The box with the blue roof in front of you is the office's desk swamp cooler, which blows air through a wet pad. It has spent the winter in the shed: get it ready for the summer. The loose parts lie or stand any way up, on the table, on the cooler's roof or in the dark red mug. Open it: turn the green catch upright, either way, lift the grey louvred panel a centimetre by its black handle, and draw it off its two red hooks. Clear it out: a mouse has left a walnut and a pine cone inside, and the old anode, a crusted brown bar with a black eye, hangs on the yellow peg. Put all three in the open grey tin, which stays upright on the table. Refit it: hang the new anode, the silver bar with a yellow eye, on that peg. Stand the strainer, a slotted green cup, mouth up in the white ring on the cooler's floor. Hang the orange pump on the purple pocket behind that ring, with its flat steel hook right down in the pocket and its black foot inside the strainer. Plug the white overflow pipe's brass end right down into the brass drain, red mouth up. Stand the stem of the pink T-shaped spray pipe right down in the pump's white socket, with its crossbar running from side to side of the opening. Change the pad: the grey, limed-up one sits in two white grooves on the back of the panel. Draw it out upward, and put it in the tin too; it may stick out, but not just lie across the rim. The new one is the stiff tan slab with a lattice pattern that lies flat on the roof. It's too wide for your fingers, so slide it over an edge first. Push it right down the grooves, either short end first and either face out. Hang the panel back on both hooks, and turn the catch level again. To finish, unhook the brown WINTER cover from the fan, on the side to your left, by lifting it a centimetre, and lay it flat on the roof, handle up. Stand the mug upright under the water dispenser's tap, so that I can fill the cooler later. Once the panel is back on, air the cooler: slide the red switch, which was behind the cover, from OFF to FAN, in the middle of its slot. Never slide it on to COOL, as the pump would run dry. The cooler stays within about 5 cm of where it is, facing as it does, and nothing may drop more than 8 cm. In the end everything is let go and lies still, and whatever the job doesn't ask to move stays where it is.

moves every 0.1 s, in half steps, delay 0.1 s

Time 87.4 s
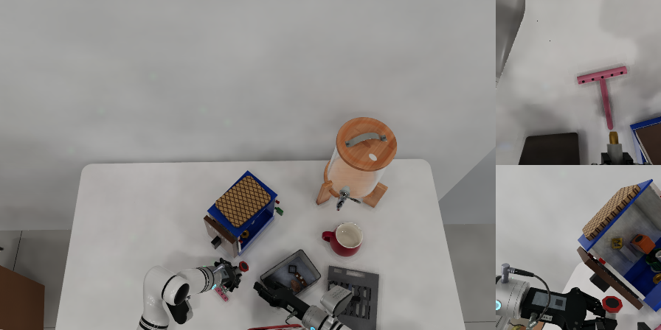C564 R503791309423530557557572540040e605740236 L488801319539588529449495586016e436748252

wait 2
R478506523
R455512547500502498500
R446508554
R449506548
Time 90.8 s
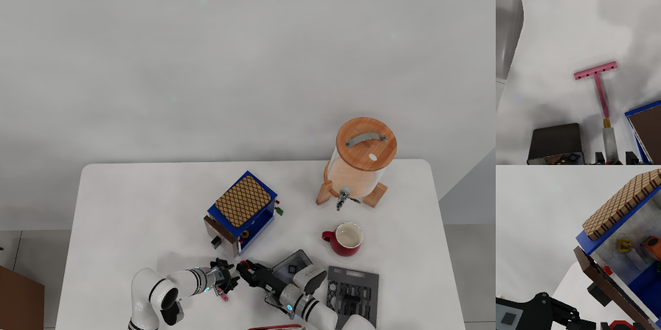C564 R493795325425536556565558549030e596746248 L486789316546583531461488591028e429746250

R543498556539478449490 L503460490529544491500
R543498556539480449490 L503470494523534491500
R540496554539480449490 L504478496517526492500
R531496543530484460490 L500490498507512495500
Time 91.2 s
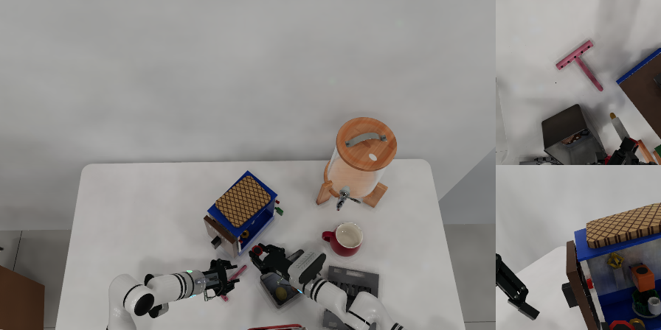C564 R502796335432547556570516570030e600742257 L488782314559575530487472595028e422743246

R524494535523488469490 L498496500
R512496519512494485490
R503494510506498495490
hold
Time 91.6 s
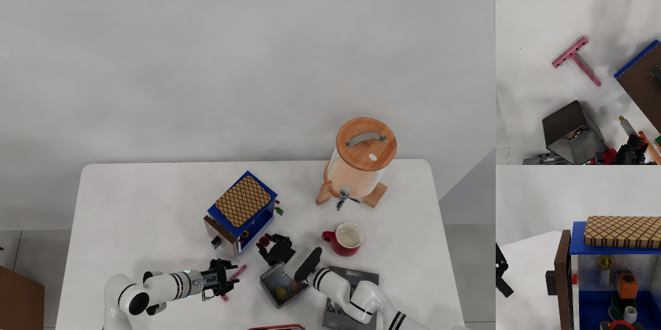C564 R505796340436550558567500574030e601740262 L488782314560574530487472595028e420743246

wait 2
R482500518
R462504537
R448502542502498502490
R446502542
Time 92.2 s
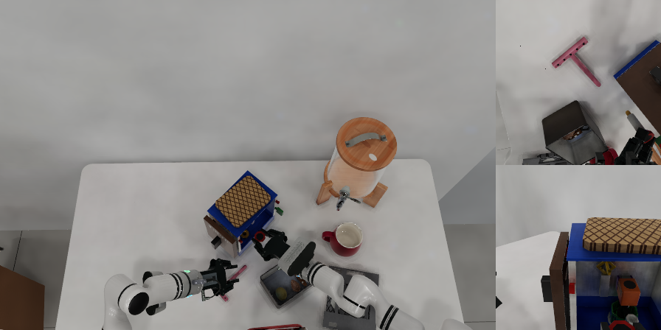C564 R500797345436550558566499575030e596741266 L487782314560574530487472595028e420743246

R454506537
R459510531
R476508517
R483512510
